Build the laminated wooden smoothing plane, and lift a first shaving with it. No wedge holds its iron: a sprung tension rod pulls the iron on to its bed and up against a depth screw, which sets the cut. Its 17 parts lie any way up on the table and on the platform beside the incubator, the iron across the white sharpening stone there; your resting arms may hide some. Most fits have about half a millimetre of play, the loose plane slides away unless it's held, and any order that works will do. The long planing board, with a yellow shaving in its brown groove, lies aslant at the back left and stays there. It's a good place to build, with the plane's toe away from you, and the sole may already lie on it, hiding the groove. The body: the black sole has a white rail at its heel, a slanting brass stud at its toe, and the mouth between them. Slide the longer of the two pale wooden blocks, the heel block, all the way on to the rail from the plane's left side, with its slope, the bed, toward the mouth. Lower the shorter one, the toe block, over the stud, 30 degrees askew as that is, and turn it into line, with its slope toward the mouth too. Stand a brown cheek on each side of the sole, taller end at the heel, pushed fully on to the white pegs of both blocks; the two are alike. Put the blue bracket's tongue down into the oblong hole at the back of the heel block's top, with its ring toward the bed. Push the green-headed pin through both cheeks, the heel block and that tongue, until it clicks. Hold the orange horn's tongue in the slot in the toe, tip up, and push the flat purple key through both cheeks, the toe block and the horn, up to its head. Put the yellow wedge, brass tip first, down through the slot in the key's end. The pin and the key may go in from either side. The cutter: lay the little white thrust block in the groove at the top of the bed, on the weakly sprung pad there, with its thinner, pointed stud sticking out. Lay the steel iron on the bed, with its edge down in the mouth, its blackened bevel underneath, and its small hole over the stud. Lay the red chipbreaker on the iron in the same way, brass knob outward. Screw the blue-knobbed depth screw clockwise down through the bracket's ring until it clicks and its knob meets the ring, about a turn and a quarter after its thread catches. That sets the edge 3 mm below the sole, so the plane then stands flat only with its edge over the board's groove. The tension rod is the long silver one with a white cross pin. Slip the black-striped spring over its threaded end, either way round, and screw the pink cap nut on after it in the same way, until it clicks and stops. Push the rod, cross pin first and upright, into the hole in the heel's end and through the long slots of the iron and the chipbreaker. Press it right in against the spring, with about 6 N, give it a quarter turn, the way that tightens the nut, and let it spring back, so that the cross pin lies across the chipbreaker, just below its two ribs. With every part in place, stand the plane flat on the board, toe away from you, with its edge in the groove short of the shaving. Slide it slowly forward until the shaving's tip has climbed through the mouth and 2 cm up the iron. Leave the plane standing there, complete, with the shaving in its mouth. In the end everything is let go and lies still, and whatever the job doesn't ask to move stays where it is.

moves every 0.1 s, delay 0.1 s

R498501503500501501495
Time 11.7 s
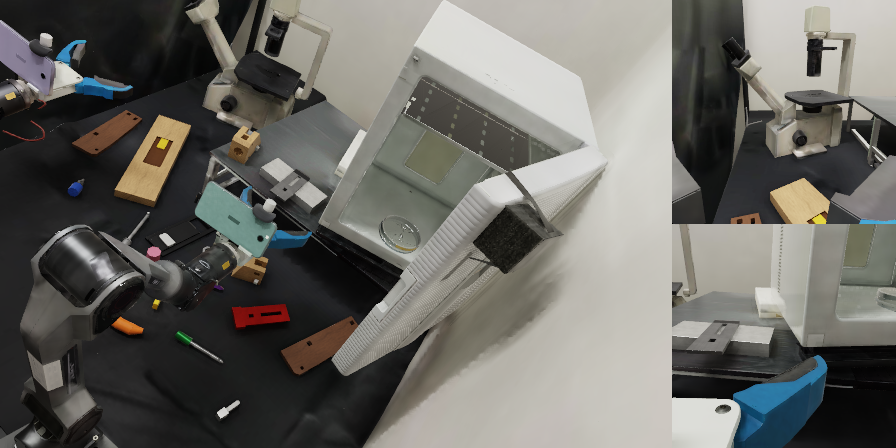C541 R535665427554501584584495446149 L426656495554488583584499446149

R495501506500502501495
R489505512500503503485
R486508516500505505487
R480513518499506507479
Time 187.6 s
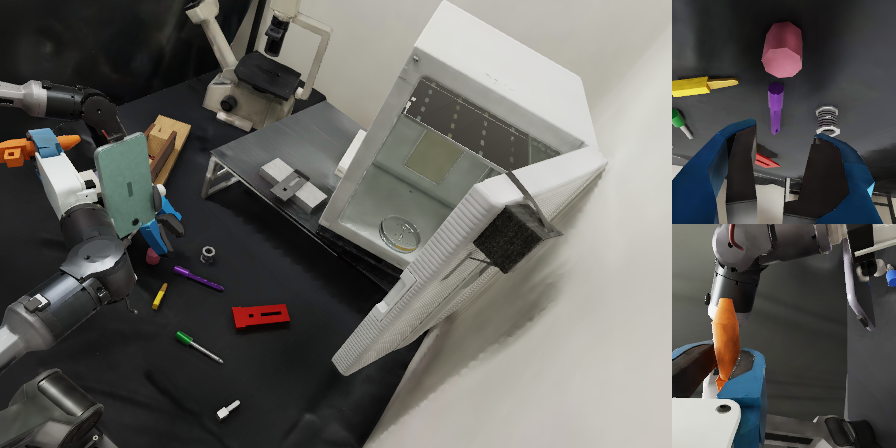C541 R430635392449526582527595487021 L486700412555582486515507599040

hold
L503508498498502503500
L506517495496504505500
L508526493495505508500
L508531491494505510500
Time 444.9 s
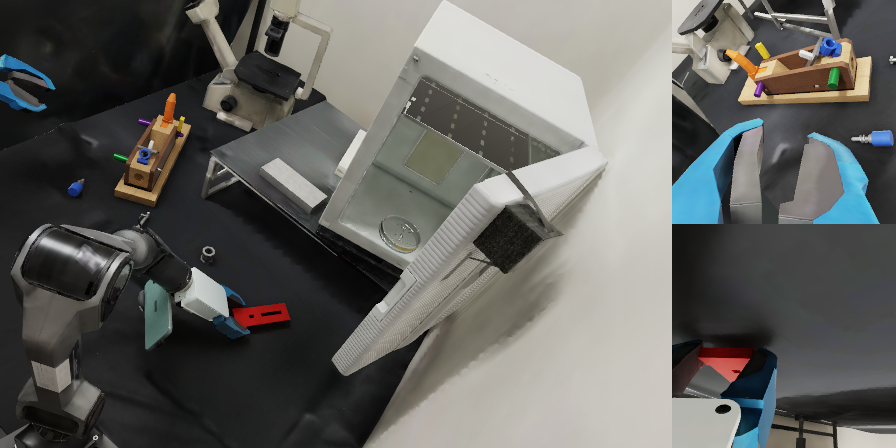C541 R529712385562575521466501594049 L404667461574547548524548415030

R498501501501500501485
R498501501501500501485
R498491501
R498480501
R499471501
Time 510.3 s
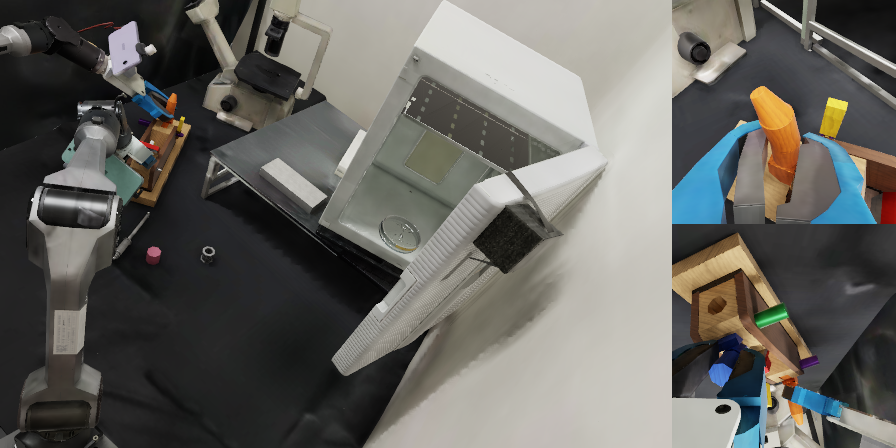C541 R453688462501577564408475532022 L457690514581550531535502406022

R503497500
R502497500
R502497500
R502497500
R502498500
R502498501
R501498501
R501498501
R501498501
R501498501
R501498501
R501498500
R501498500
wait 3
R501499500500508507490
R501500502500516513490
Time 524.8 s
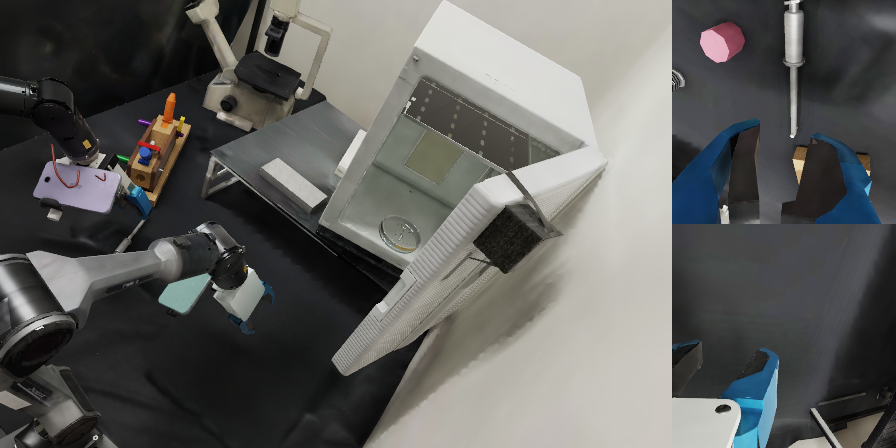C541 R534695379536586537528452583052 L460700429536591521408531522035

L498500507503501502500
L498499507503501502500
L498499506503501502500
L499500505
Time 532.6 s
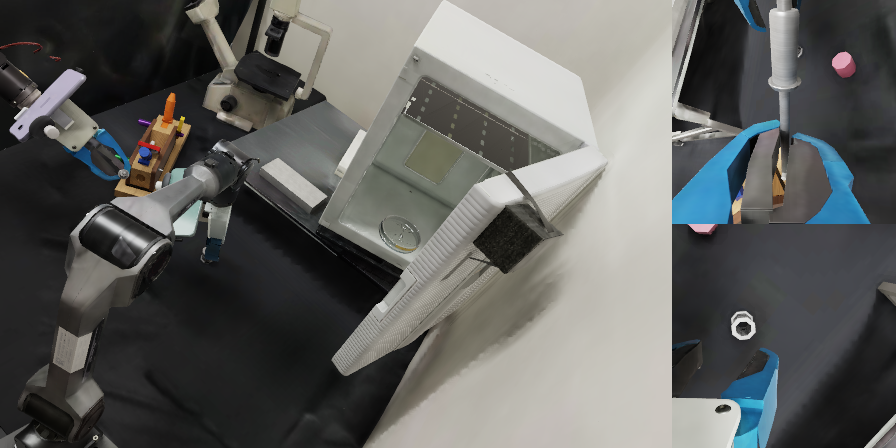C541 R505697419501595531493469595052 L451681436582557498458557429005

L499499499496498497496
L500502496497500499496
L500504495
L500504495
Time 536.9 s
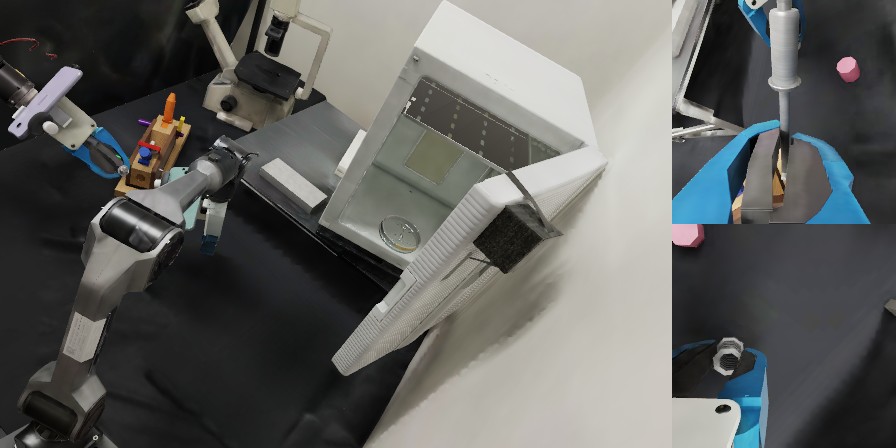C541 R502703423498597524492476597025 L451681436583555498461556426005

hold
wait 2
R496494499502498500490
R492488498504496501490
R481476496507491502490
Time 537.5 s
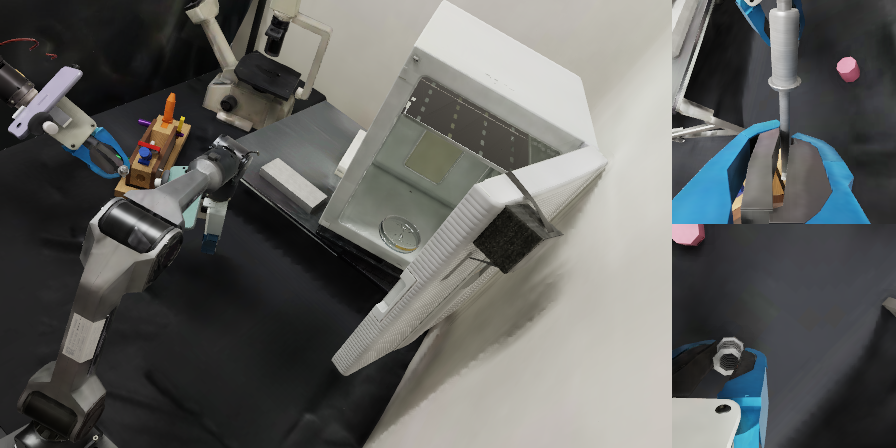C541 R502701422498597526491474596025 L451681436583555498461556426005

R472467494510486503490
R464460492513483503490
R461457491514481502490
R460457490515481502490
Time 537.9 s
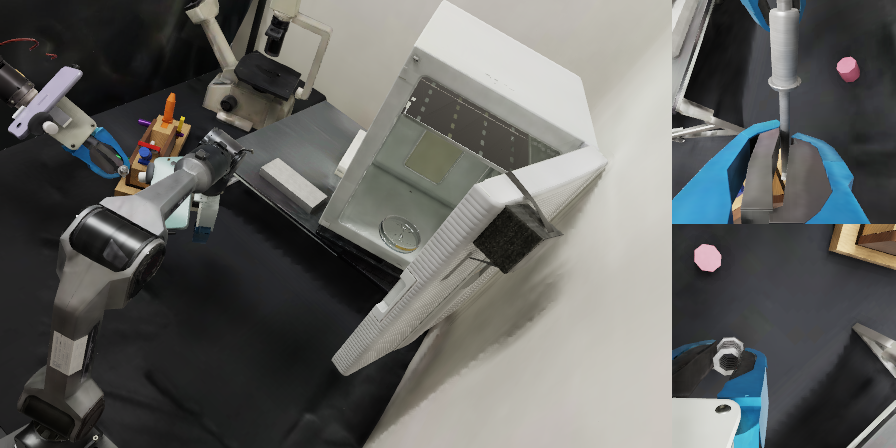C541 R493688420491593537477462590025 L451681436583555498461556426005

R460458489516481501490
R460460487516481501490
R461461487516481500490
R462462486517482499490
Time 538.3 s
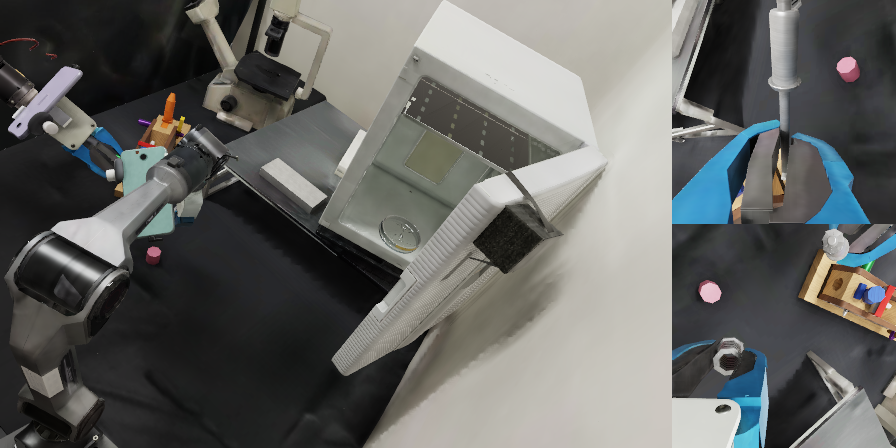C541 R480673415482585550459448575025 L451681436583555498461556426005

R462463485517483498490
R463466485517483498490
R463467487518483498490
R465472495518484497490
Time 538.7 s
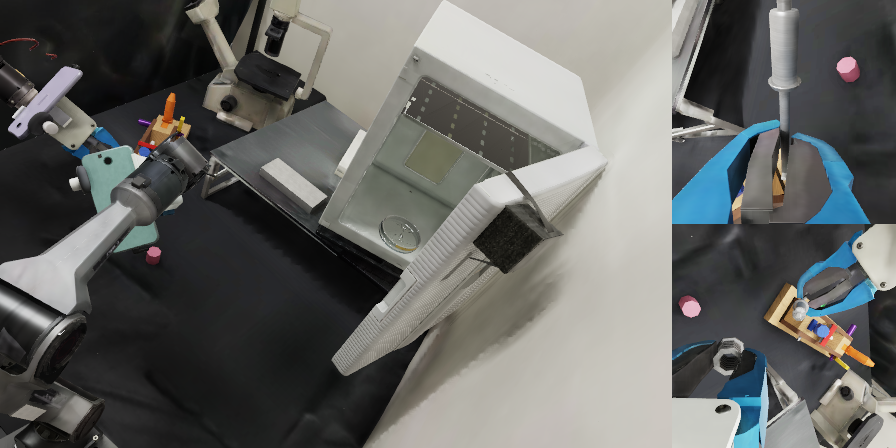C541 R468661409473575560444437554025 L451681436583555498461556426005

R468476502519485497490
R475481511518487497490
R480486514515489497490
R484489515513492498490
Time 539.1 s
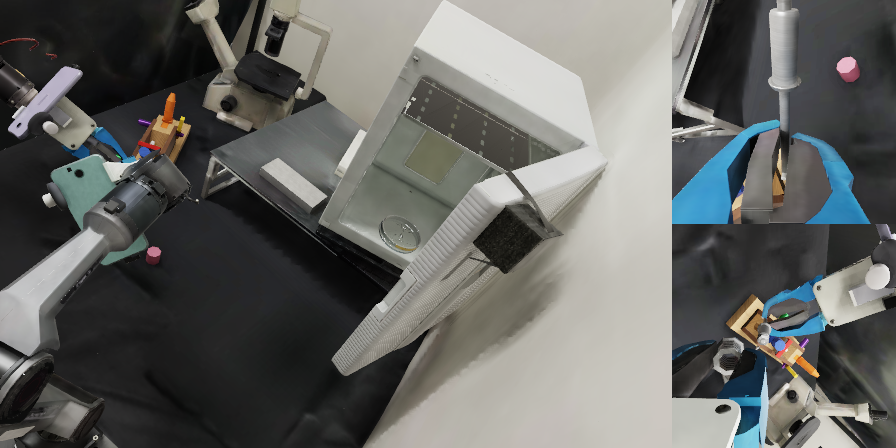C541 R459655409465565567435432533025 L451681436583555498461556426005

R490492512509495499490
R492495512507497500490
R494497511506498500490
R494499512506498500490
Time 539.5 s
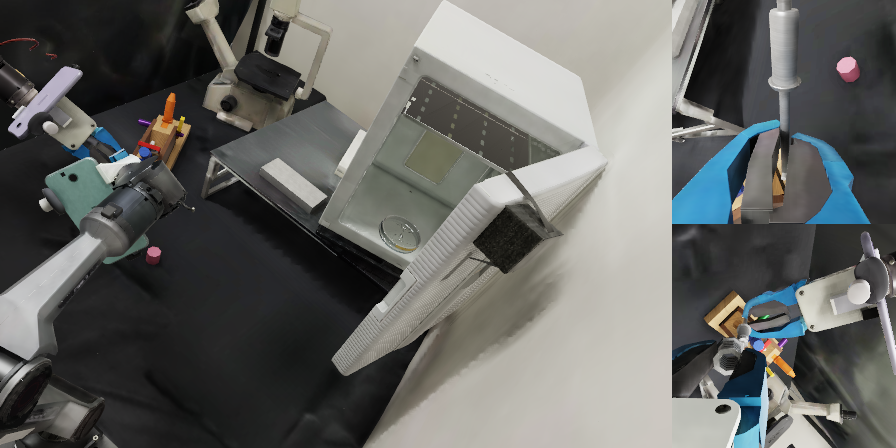C541 R456654411463561570432431525025 L451681436583555498461556426005

R495500511505499500490
R496501511504499500490
R497503511
R499502509
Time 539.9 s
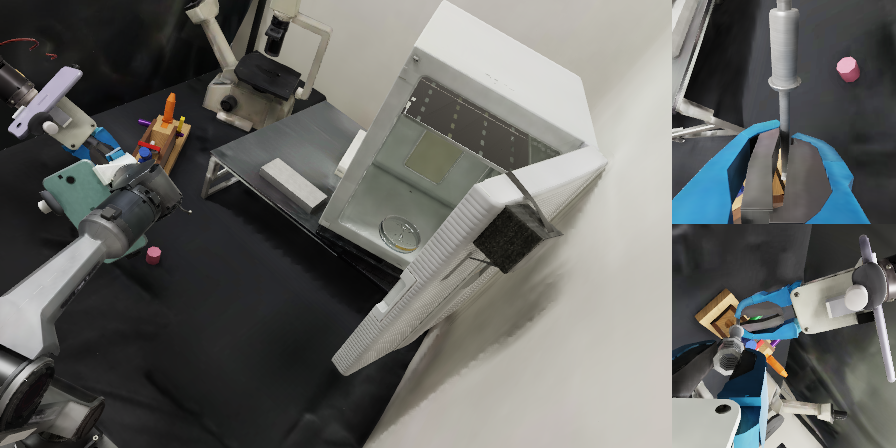C541 R455655413462559571431431521025 L451681436583555498461556426005

R500502508
R500502507
R500502506
R500502506
R500502506
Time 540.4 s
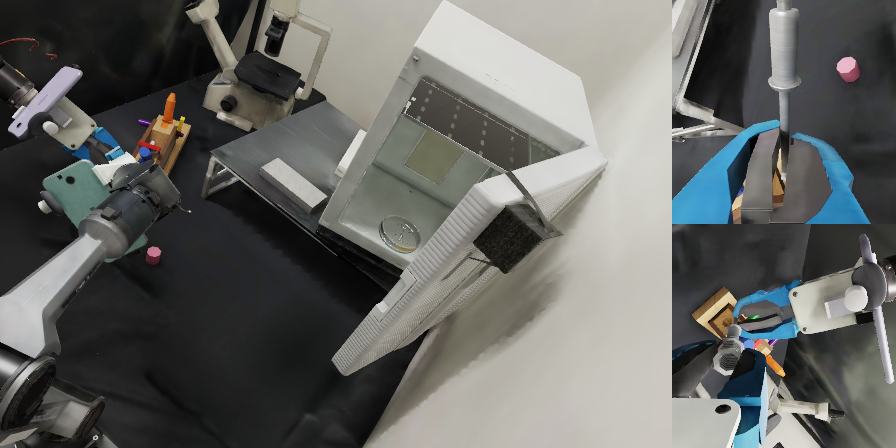C541 R454655414462559571431431521025 L451681436583555498461556426005

R500502505
R500501503
hold
hold
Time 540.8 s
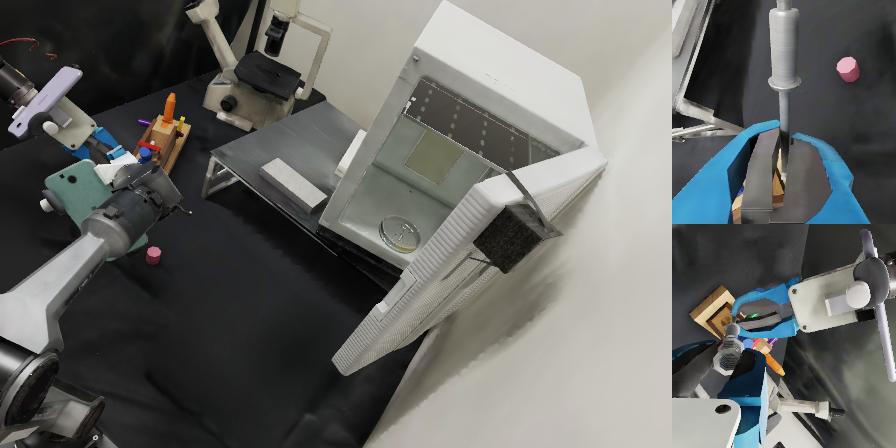C541 R455655415462558572432430520025 L451681436583555498461555426005

hold
R500501500
R500501501
R500503502
R500504503
R500505504
R500505505501500501490
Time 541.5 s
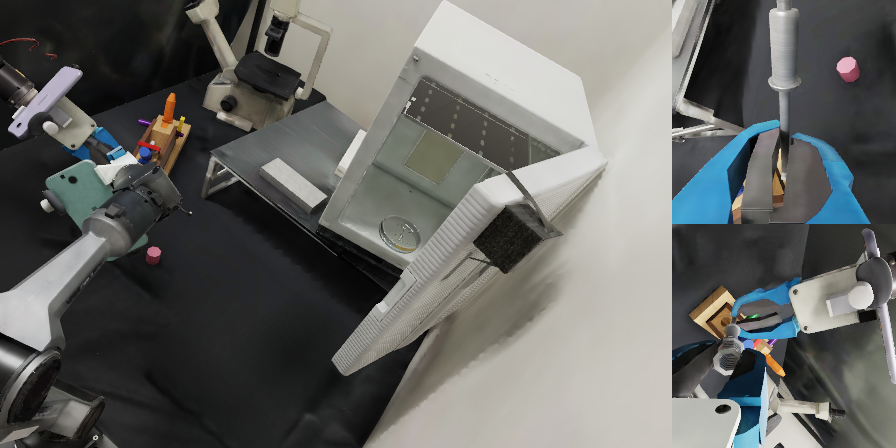C541 R454657416462558572432430520025 L451681436583555498461555426005

R499506506
R499506506
R499506506
R499505506
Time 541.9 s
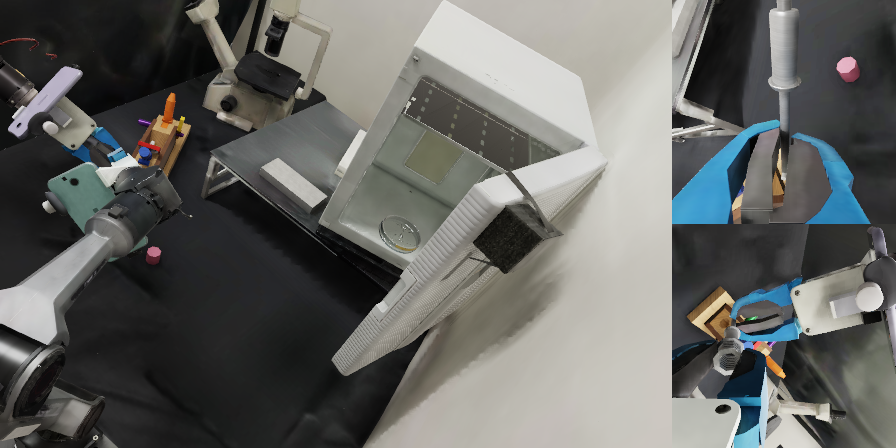C541 R454659418461557572432429520025 L451681436583555498461555426005

R499506506
R499506506
R498506506
R498506506
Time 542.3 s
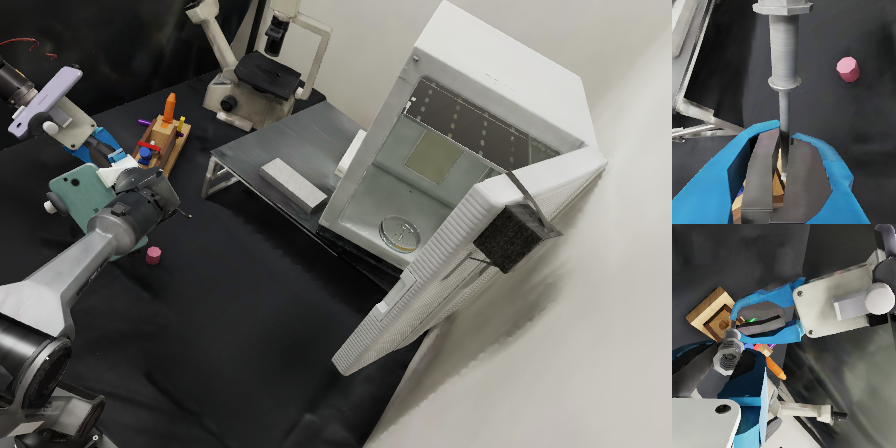C541 R453661420461557572432429520025 L451681436583555498461555426005

R498506506
R499506506
R499506506
R499506506
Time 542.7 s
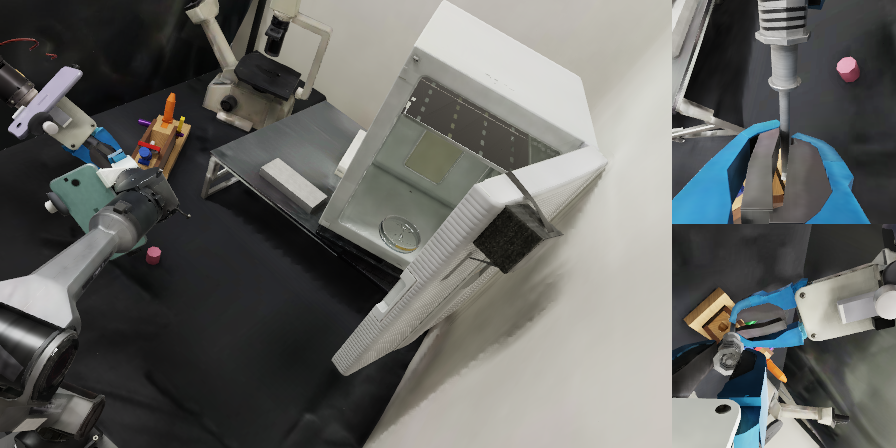C541 R453663422461557572432429520025 L451681436583555498461555426005

R498506505
R498506505
R498506505
R499505505
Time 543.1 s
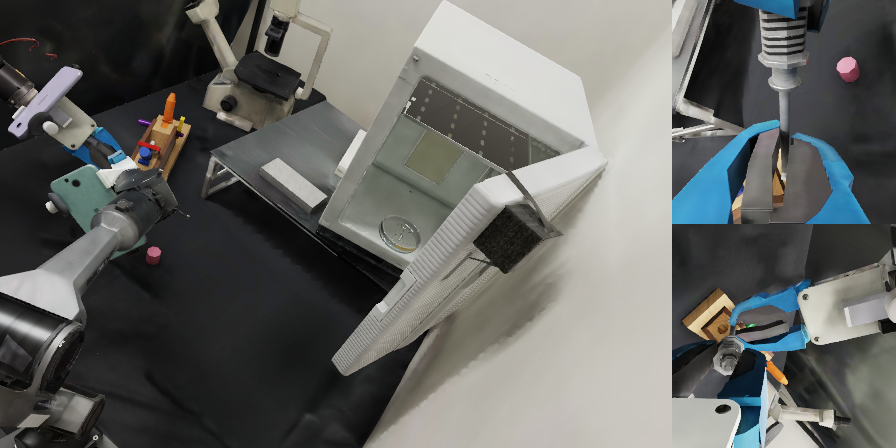C541 R452665423461557572432429520025 L451681436583555498461555426005

R499504504
R499503503
R499501502
hold
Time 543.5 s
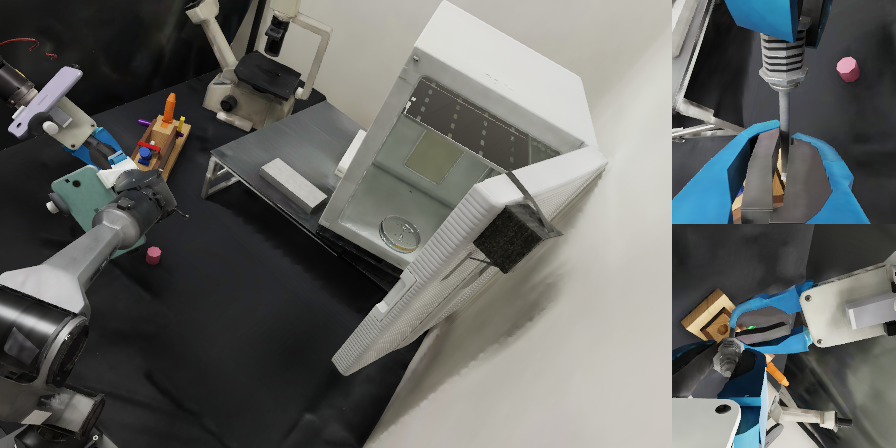C541 R452666425461557572432429520025 L451681436583555498461555426005

hold
hold
hold
R500499500500500500520
R500499500500500500520
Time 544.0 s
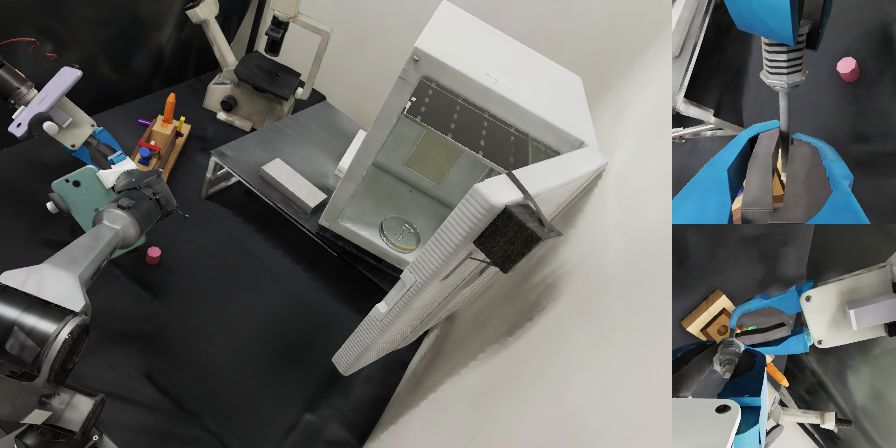C541 R452667425461557572432429520030 L451681436583555498461555426005

R500499500500500500514
hold
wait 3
R501496497
R502492493
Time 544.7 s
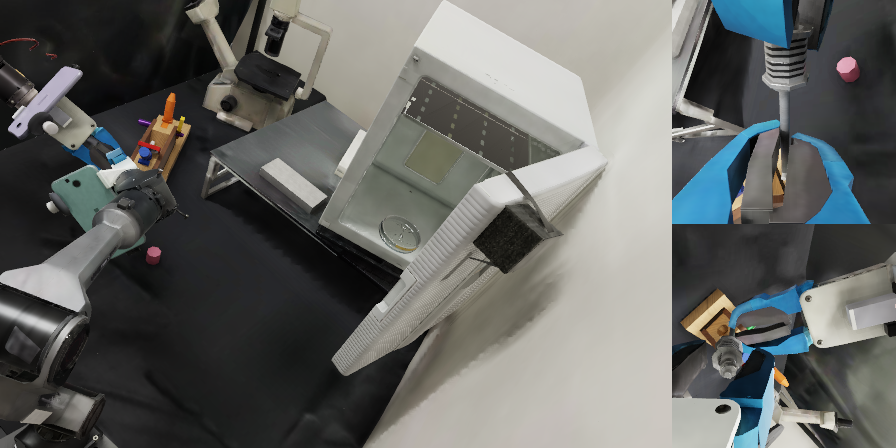C541 R452666425461557572432429520043 L451681436583555498461555426005

R504484485
R505477478
R507477476500498497500
R506480476500496495500
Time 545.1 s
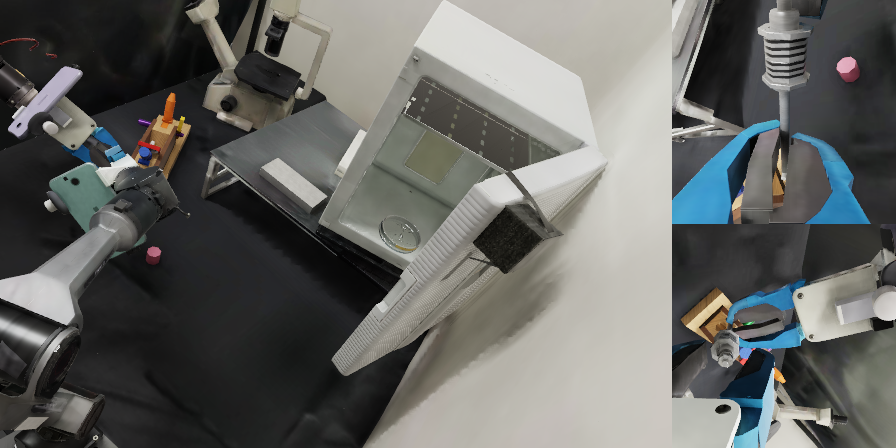C541 R453660420461557572432429519043 L451681436583555498461555426005

R505490481500492490500
R503498485500489486500
R503504489500487483506
R503508492501485481506
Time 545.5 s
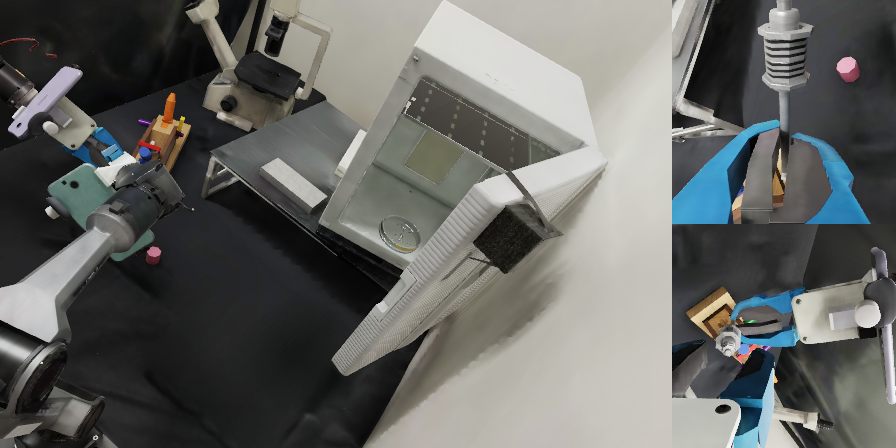C541 R454657416461561569423438511046 L451681436583555498461555426005

R503511493500484480505
R503513493500483480500
R503513493500483481500
R502513493500483481500
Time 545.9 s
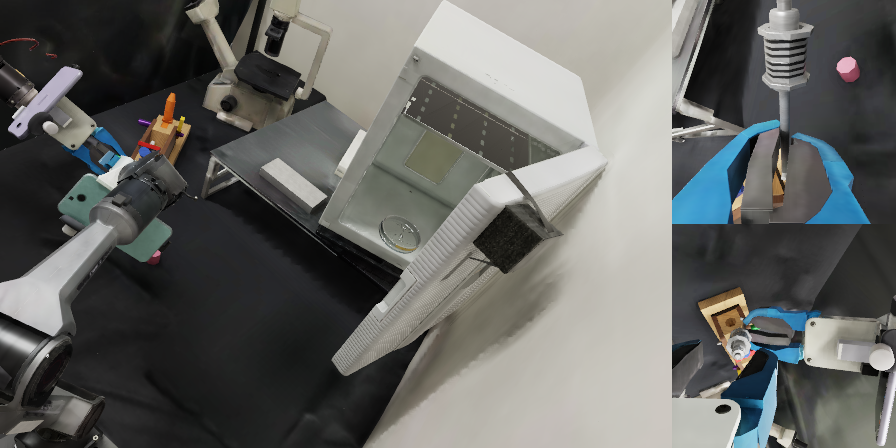C541 R455660414463568563411455496050 L451681436583555498461555426005

R503512493499482481500
R504513492499482481500
R505513492499482481500
R505514491498482481500
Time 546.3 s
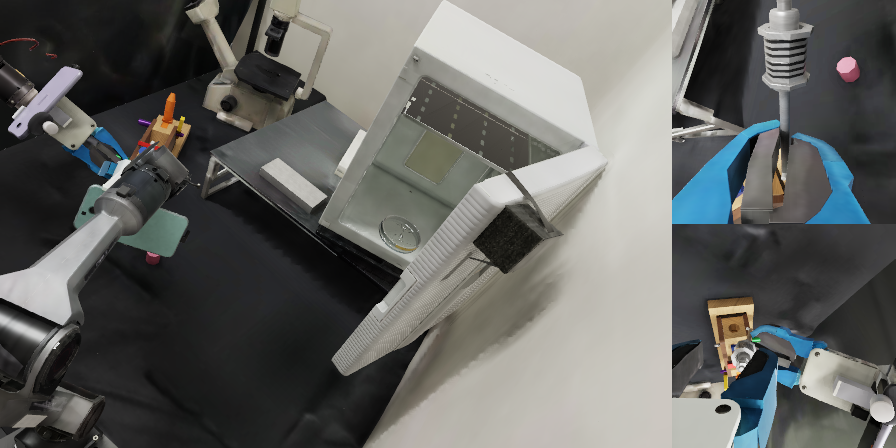C541 R456663413466575557406474478050 L451681436583555498461555426005

R506516493498482482500
R507517495498481482500
R508520498498481482500
R509522499498481483500
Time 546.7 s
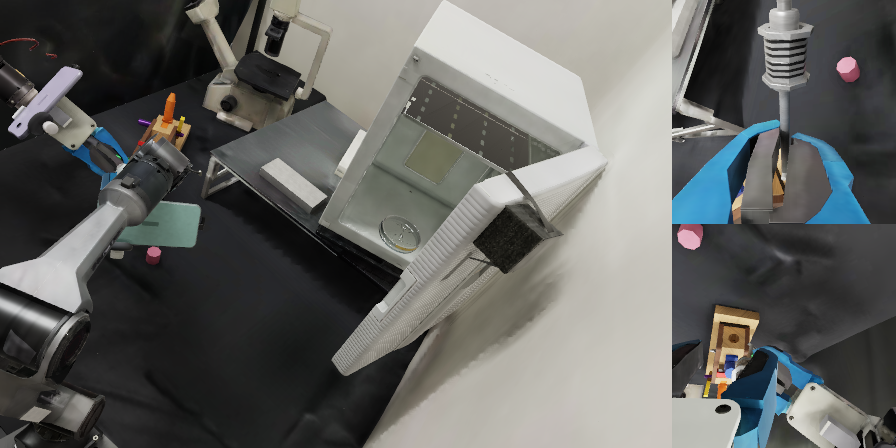C541 R458667412471582549409492459050 L451681436583555498461555426005

R509523499497481483500
R509524499497481484500
R509523499497480484500
R509523499497480484500
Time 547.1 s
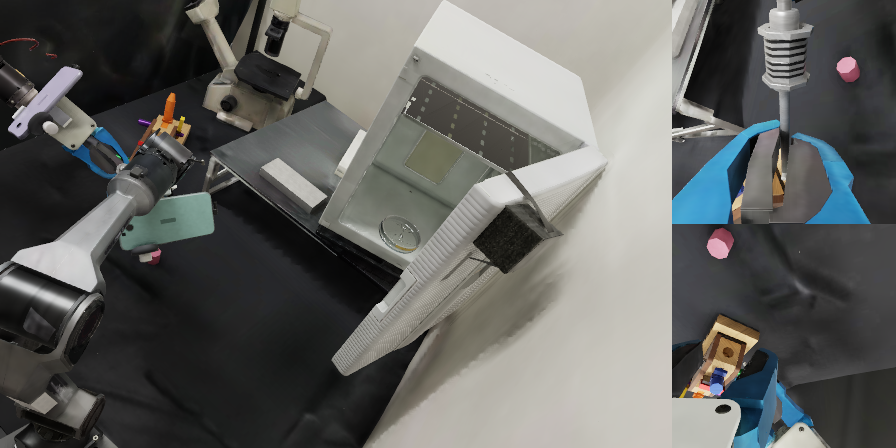C541 R461674412476587542420506440050 L451681436583555498461555426005

R509523498497480484500
R510523498497480485500
R510523498496479485500
R511522498496479486500
